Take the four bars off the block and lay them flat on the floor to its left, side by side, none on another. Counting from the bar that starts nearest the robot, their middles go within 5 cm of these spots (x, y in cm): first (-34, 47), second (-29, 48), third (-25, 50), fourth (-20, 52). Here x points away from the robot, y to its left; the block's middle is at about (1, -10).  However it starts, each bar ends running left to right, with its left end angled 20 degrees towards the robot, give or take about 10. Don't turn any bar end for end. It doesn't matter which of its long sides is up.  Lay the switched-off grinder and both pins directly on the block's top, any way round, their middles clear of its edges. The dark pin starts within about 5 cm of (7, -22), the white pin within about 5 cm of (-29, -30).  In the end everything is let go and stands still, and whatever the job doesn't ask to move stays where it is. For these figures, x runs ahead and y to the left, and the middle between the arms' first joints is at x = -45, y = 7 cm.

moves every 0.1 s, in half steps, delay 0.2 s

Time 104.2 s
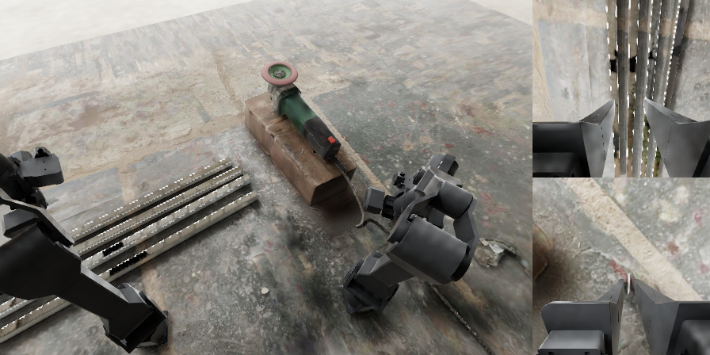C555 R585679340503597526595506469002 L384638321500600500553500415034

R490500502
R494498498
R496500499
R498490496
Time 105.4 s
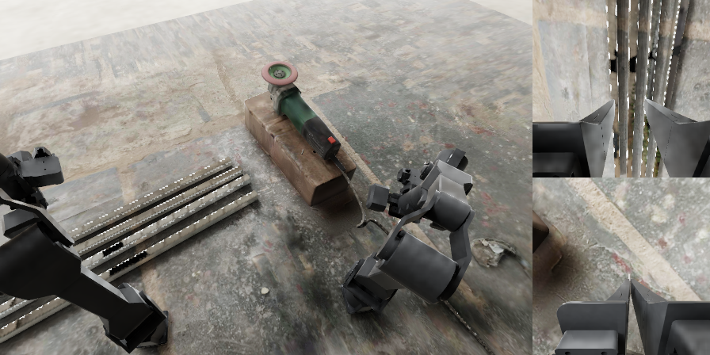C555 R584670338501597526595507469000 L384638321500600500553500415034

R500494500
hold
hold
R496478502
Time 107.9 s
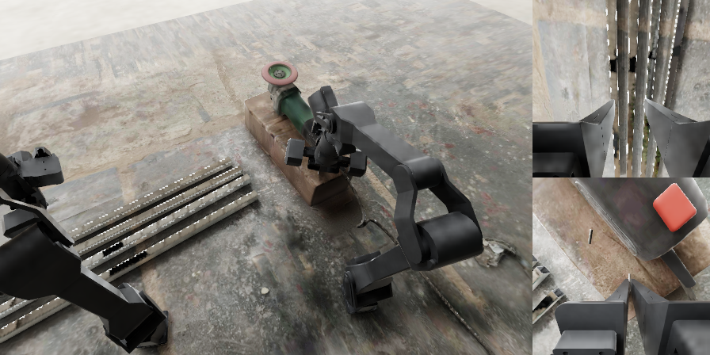C555 R534654362498596527598507484018 L384638321500600500553500415034

hold
hold
hold
hold
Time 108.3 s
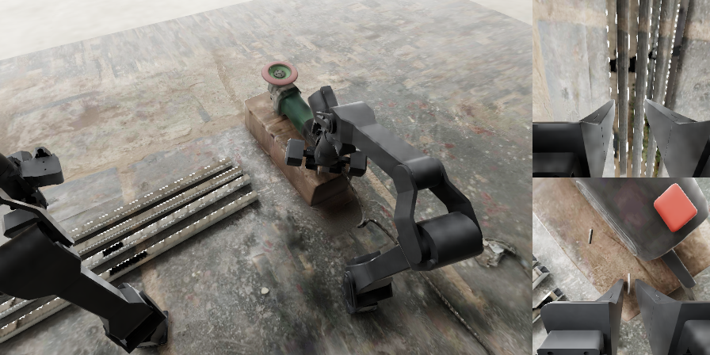C555 R534654362498596527598507484014 L384638321500600500553500415034

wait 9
R501484496
R502470491
R504444483
R506428477
R515412466500500500512
R524406461500500500512
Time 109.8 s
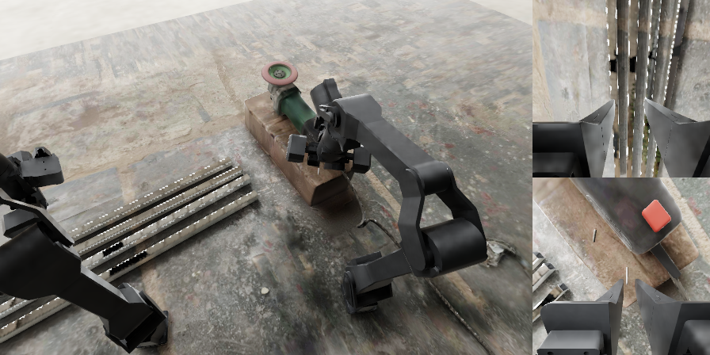C555 R535644359498596527598507484014 L384638321500600500553500415034

R529416459500500500516
R530426460500500500508
R520448472500500500510
R514464483
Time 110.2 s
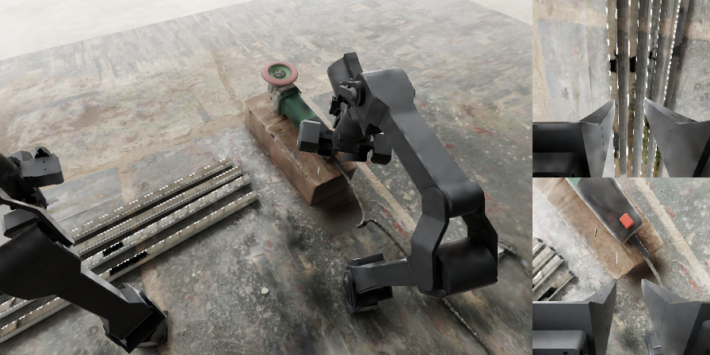C555 R540627351498596527598506483037 L384638321500600500553500415034

R506484492
R504494495
hold
hold
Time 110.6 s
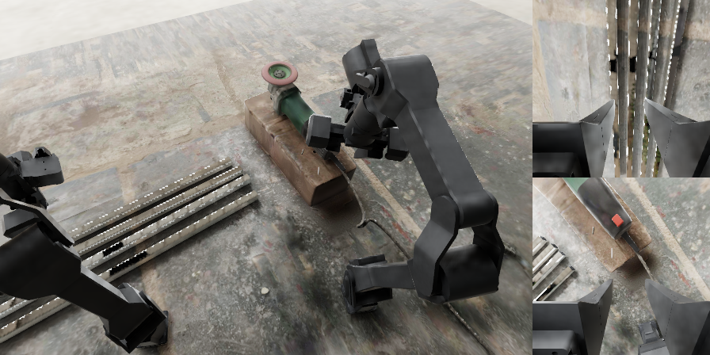C555 R542623349498596527598506483038 L384638321500600500553500415034

hold
hold
hold
hold
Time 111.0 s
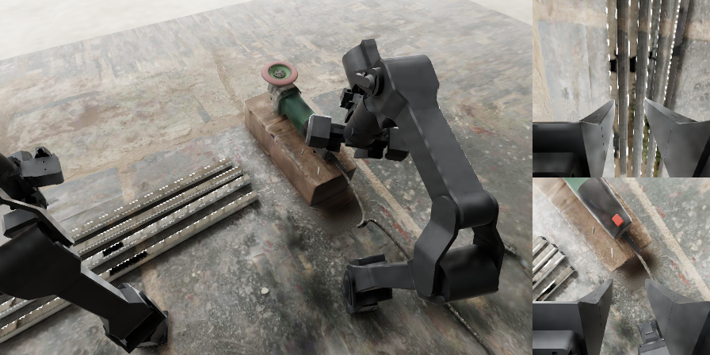C555 R542623349498596527598506483038 L384638321500600500553500415034

hold
hold
hold
hold
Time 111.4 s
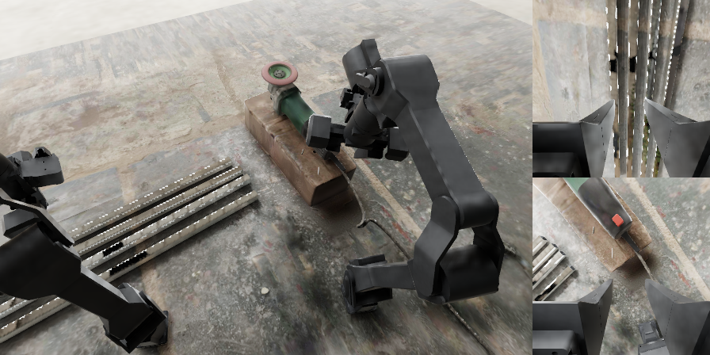C555 R542623349498596527598506483038 L384638321500600500553500415034

hold
hold
